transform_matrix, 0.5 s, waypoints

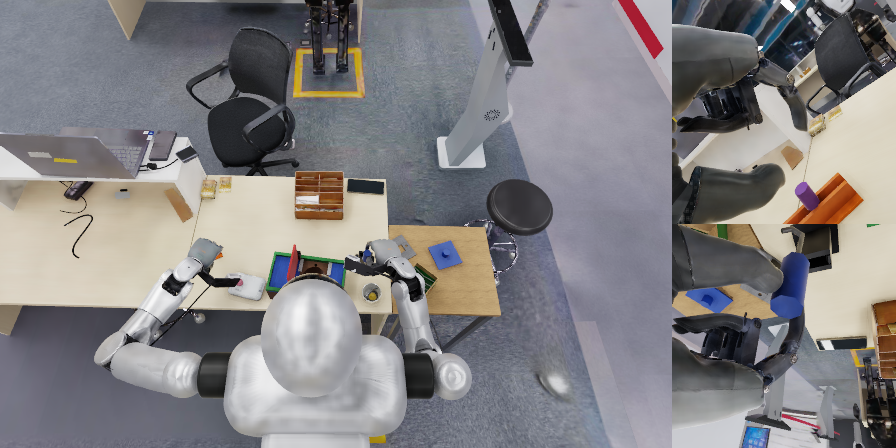R 421 -148 211, 12 25 -96, 98 13 16, 23, tips 44 128 100, 41 157 116, 15 109 55, -1 115 59, -24 114 57. L 429 384 166, 36 26 -90, -86 47 -21, 37, tips 42 -118 95, 44 -152 129, 17 -105 64, 1 -110 63, -23 -110 63. Camera -118 -38 1402, 48 0 -88, 1 -100 0
right matrix: -0.169 0.978 0.124 0.421 0.958 0.134 0.252 -0.148 0.230 0.161 -0.960 0.211; gripper: 0.023; thumb: 0.044 0.128 0.100; index: 0.041 0.157 0.116; middle: 0.015 0.109 0.055; ring: -0.001 0.115 0.059; little: -0.024 0.114 0.057
left matrix: -0.365 -0.860 0.357 0.429 -0.845 0.467 0.260 0.384 -0.391 -0.206 -0.897 0.166; gripper: 0.037; thumb: 0.042 -0.118 0.095; index: 0.044 -0.152 0.129; middle: 0.017 -0.105 0.064; ring: 0.001 -0.110 0.063; little: -0.023 -0.110 0.063

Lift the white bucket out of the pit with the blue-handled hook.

right matrix: -0.264 0.958 0.114 0.438 0.940 0.229 0.252 -0.149 0.215 0.174 -0.961 0.222; gripper: 0.000; thumb: 0.044 0.128 0.101
left matrix: -0.367 -0.858 0.359 0.429 -0.844 0.469 0.259 0.384 -0.391 -0.208 -0.897 0.166; gripper: 0.040
